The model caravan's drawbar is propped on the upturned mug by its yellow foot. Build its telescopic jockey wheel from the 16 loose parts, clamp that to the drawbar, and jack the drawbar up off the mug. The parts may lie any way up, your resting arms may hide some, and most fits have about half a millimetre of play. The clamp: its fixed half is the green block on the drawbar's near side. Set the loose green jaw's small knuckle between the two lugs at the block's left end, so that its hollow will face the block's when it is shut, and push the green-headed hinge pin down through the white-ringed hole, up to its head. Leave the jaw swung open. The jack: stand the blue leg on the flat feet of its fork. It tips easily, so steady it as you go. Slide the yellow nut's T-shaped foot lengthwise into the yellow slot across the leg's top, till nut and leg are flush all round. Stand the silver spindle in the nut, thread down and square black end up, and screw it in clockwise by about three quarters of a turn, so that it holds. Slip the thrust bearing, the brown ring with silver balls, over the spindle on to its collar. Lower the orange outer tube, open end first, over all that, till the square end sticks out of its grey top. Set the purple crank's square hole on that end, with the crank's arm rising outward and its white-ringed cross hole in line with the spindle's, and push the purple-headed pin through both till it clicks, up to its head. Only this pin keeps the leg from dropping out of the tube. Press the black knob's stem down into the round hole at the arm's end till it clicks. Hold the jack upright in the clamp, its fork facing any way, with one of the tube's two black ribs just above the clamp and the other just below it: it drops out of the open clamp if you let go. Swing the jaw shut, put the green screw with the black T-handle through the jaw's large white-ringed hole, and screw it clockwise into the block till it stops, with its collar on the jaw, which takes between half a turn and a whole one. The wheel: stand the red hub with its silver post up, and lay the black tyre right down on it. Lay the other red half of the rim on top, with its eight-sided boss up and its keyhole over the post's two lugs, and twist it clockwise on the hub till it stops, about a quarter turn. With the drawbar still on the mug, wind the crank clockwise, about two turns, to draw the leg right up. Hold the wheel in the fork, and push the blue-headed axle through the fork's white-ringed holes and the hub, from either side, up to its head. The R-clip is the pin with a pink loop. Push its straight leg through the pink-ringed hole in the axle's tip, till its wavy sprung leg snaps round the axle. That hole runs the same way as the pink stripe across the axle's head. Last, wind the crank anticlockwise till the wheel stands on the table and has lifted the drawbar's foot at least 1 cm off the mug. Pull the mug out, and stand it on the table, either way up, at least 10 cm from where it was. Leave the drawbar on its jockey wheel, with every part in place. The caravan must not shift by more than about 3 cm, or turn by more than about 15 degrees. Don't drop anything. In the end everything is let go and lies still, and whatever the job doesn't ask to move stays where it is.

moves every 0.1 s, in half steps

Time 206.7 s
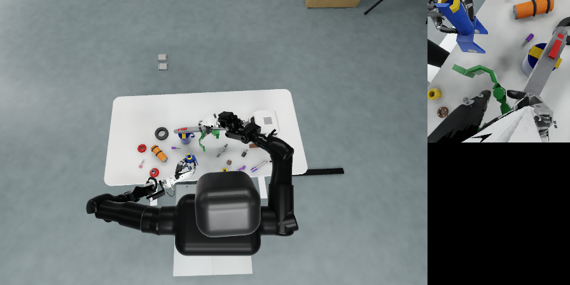C570 R489758358463586465444509582023e565687313 L472768325527525593596501472032e389716263

L497508486494496494490
L500502496
hold
hold
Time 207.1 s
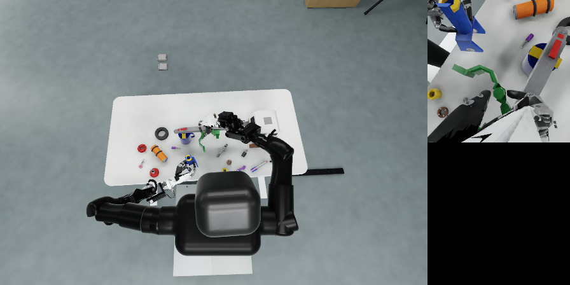C570 R489758358463586465444509582023e565687313 L471769324526526593596500473032e389717261

L502496501
L502496501
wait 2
R507484507
R513470513
R516458520
R517458518
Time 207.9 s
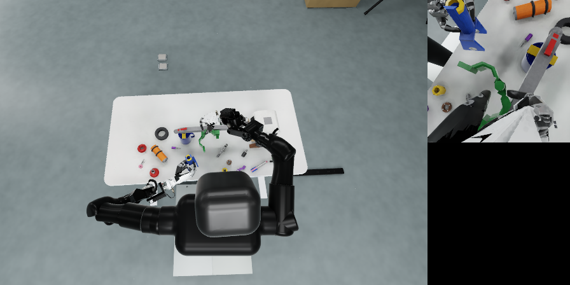C570 R491753360463586465444510582023e566684312 L472769324527526593596499473032e389717261

R531474500504494498505
R544492483505490496505
R547514464506486494509
R545526455508486495508
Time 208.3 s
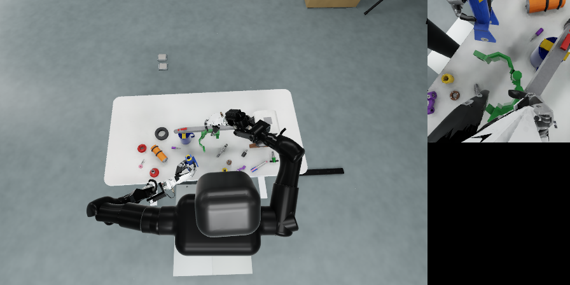C570 R498752357468589466439508579027e572681311 L472769324527526593596499473032e389717261

R536526454505486496505
R534532458505488496508
R530540453507486497508
R528544452505486496506
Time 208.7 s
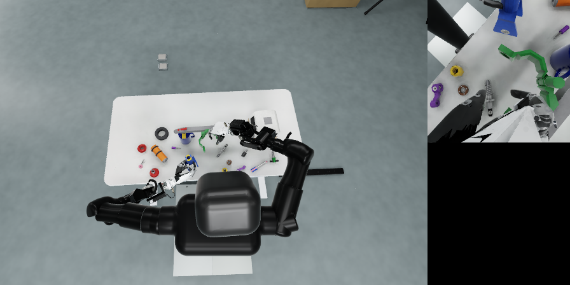C570 R505760346475591468430506571033e580681309 L472769324527525593596499473032e389717261

R526544452504488498508
R526548452506486499507
R526548452504486498505
R524546451504488498508
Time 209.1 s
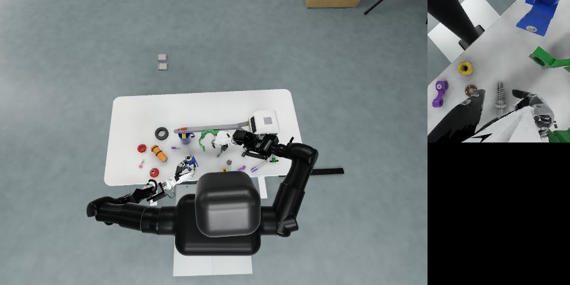C570 R510768339480593469424505565037e585683308 L472769324527525593596499473032e389717261

R524546451506488499508e530526493
R524544451506488499505e529528492
R527548451504488500500
R526548448504488500500
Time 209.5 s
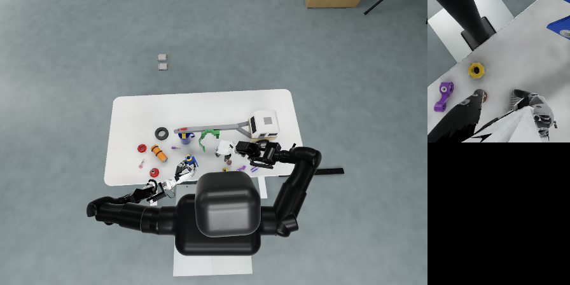C570 R515777330483595473418502557042e590687306 L472769324527525593596499473032e389717261

R525544450504488498500
R521536456504490498500
R517528466504492500500
R514524471502494501500
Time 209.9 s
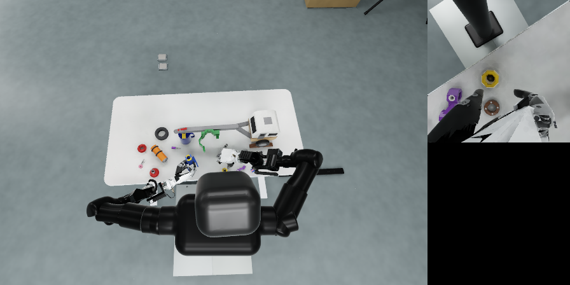C570 R519784322486596476413500550042e592690305 L472769324527525593596499473032e389717261

R511520476500496500500
R508514484502496501500
R505514489
R504516493
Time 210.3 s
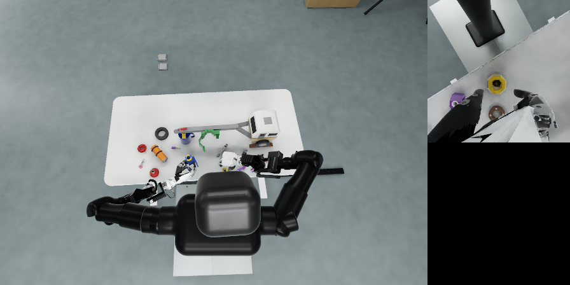C570 R521788318486596477412499548042e594692305 L472769324527525593596499473032e389717261

R503516495
R500514496
R500514496501498498500
R502514494
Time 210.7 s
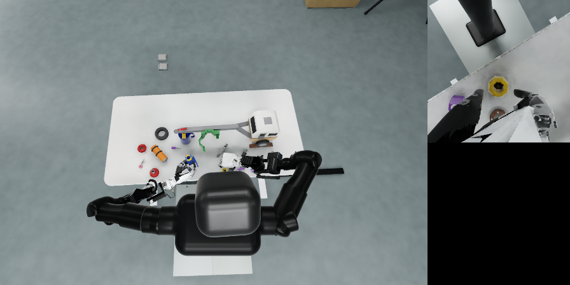C570 R521790317487596477412499547042e593694305 L472769324527525593596499473032e389717261

R502512497
R501508498
R500504500
hold
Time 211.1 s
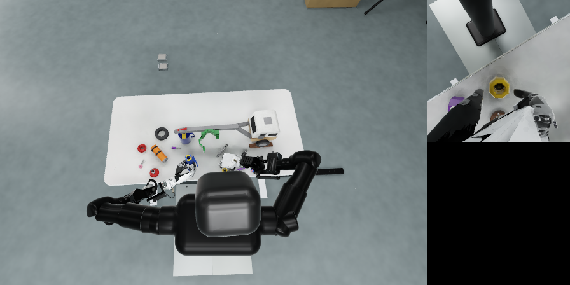C570 R522791317487597477412499547042e593695305 L472769324527525593596499473032e389717261

hold
R499510497
R499516497
R501518498
R500516500
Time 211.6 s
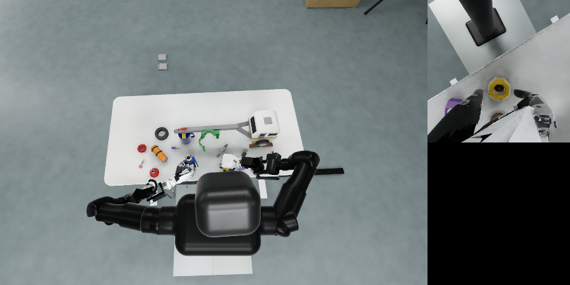C570 R522794317487597477412499547042e592697306 L472769324527525593596499473032e389717261

R499512497
R499512497
R500512500
R500512500
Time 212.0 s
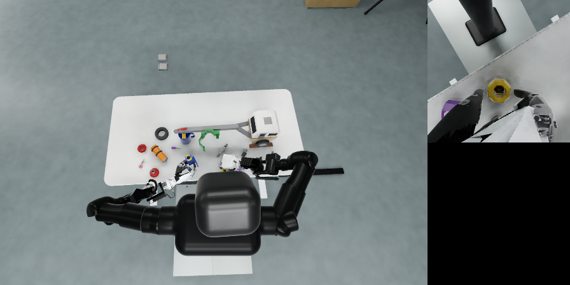C570 R522796317487597477412499547042e592698306 L472769324527525593596499473032e389717261

R499508497500500500488
R499504497500500500488
R501502498500500500494
hold
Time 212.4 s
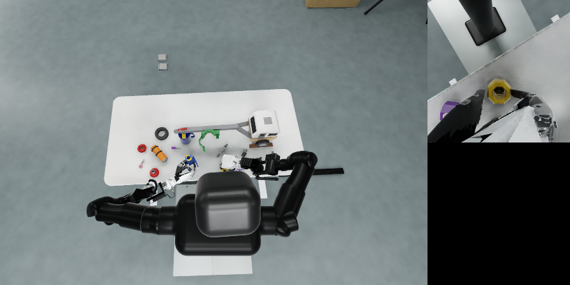C570 R522797317487597477412499547035e592699306 L472769324527525593596499473032e389717261

hold
hold
R500500500498500499493
R500500500498500499493
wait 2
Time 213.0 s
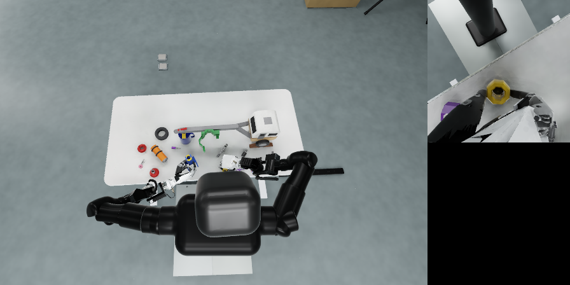C570 R522797317487596477412500547031e592699306 L472769324527525593596499473032e389717261

hold
hold
R500500500500500500473
R500500500500500500473
R500500500500500500473
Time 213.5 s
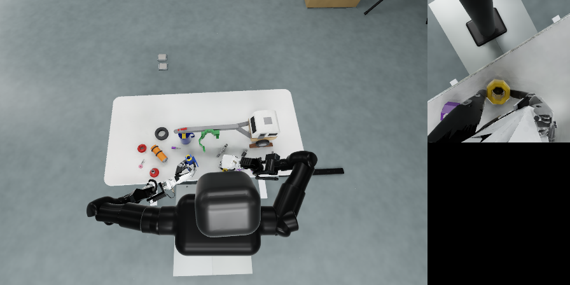C570 R522797317488596477412500547031e592698306 L472769324527525593596499473032e389717261

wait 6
R500480500
R500460500
R493448500501500503490
R490448501
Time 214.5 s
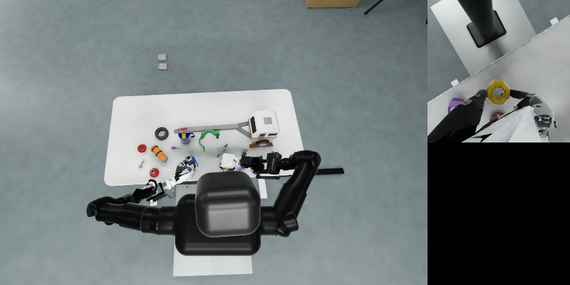C570 R521791317487596476412500547031e593695305 L472769324527525593596499473032e389717261

R470442495500500512490
R453434492497498519490
R439428487495498523490
R432420487495498523490
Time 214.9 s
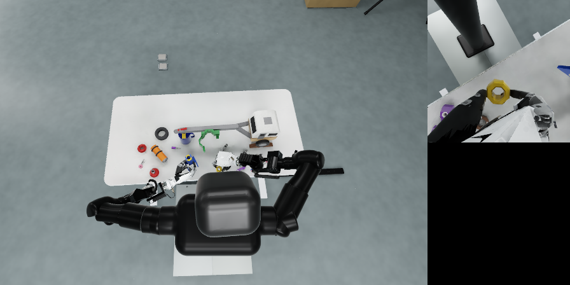C570 R510776315474593473412489547031e594690304 L472769324527525593596499473032e389717261

R433416483494496525490
R435416482494496525490e504496498
R434418484494498525490e501500498
R437422479492498523490
